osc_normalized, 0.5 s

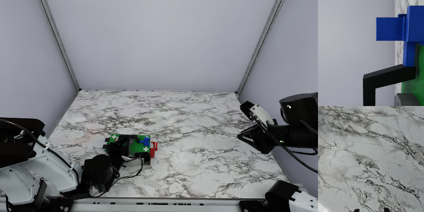R 160 -285 236, 57 43 -70, 60 -80 -1, 21. L 209 120 148, 97 -26 -2, -1 4 -100, 9. Camera -175 -1 643, 76 0 -65, 1 -100 1

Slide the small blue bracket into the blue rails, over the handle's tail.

[0.000, 0.000, 0.000, 0.000, 0.000, 0.000, 0.56, -0.002, 0.003, 0.337, -0.035, -0.004, 0.002, 1.00]
